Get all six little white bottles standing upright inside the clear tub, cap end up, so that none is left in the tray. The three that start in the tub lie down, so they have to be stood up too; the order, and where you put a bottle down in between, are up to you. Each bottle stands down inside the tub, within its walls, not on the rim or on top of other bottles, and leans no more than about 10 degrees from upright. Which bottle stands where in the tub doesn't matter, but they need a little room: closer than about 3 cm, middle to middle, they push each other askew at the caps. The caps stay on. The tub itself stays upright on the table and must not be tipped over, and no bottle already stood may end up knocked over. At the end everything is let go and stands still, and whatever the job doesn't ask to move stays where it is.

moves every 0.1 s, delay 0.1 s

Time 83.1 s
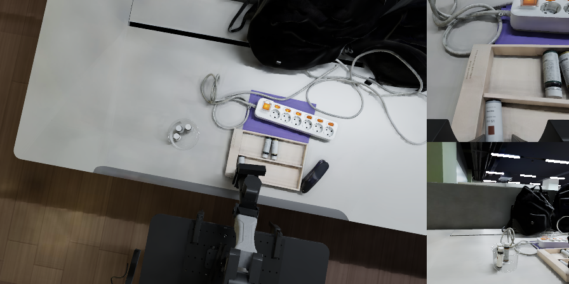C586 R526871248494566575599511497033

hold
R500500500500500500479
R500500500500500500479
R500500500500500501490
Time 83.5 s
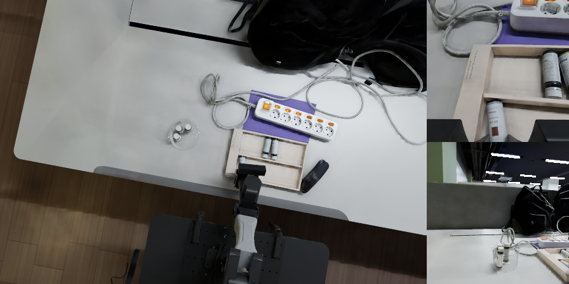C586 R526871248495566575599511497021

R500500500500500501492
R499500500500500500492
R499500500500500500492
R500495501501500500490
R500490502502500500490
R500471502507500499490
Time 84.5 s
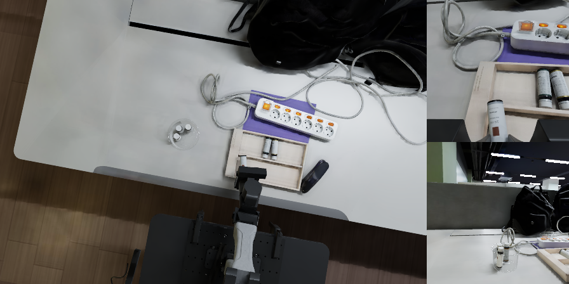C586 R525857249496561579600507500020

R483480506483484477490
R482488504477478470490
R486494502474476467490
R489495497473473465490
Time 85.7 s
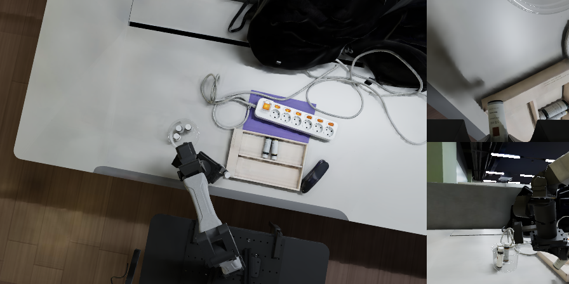C586 R506856245538592504537480591020

R484500508473467472490
R487507509478473478490
R490513508483479483490
R496515506489488489490
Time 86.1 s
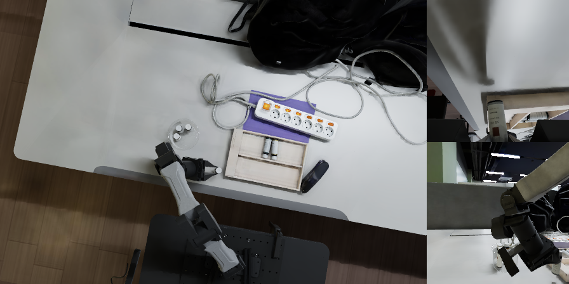C586 R500859247560580497505500600020

R501516503493493492490
R502510501496496495490
R501507500498498497490
R500503500
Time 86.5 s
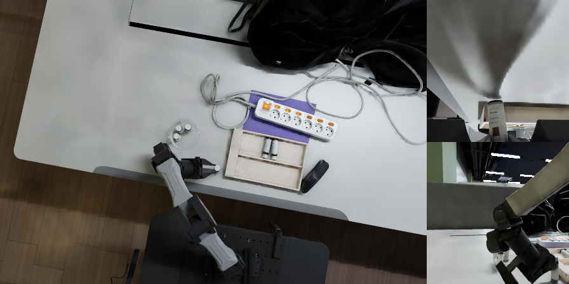C586 R500864247565576495501506600020

hold
hold
hold
hold
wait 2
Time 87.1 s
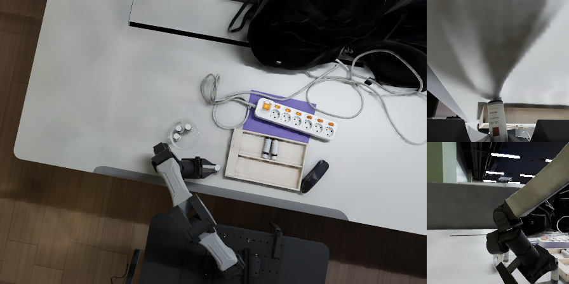C586 R500864247565576495501506600020

hold
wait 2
R500500500499500500517
R500500500499500500517
R500500500500500500513
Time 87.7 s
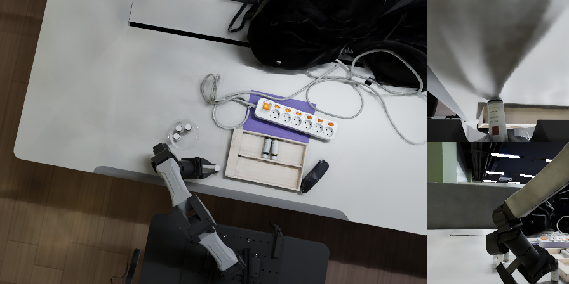C586 R500864247566575495500506600039

hold
hold
hold
hold
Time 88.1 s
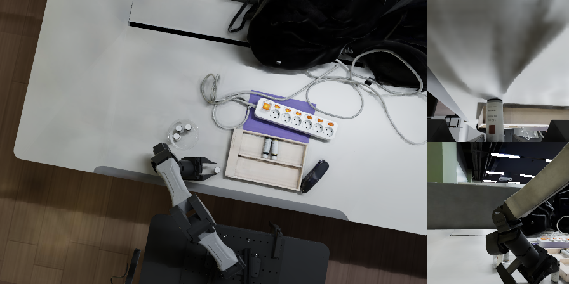C586 R500864247566575496500506600036

R500499499500500506524
R501498499499500511524
R502495498499500524512
R503488496499501535500
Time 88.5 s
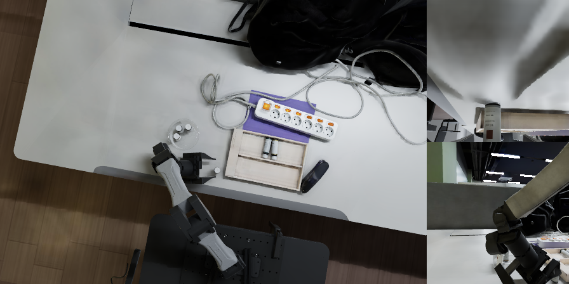C586 R499866248561579497498506600062

R505482497499501545500
R503482496498499549500
R498489493497496551500
R493494491496494552500
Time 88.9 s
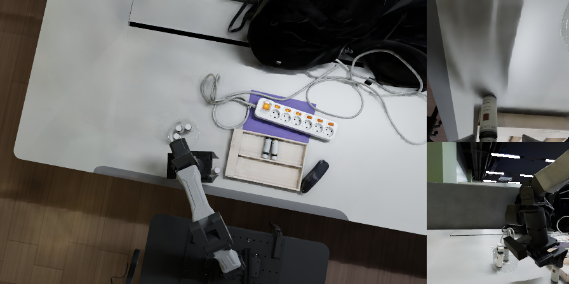C586 R502860249524597498500502600060

R489495490497494552484
R486493492499494552484
R484491494501495544500
R484490496503495535505
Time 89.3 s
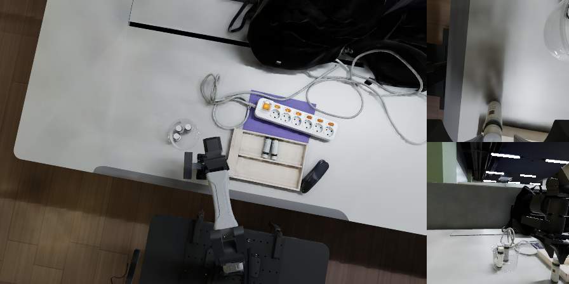C586 R504860248476597493498506600042

R485490496503496523500
R488491496503497514500
R493491496503499508500
R497492496502500505500
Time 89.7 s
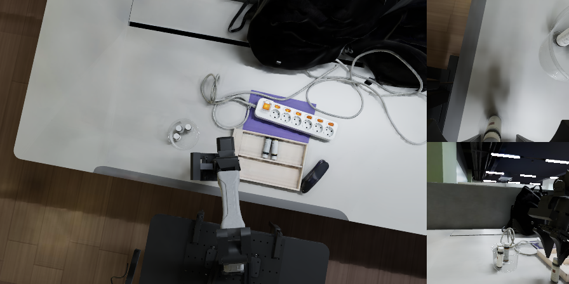C586 R500859248456590492493505600045

R500493495502501504500
R501493496502501503500
R502494498502501502500
R502496499
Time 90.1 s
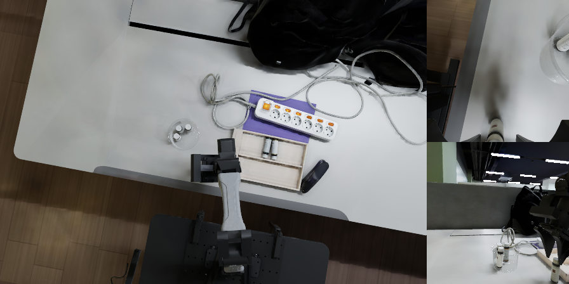C586 R500858247453588494493503600045

hold
hold
hold
hold
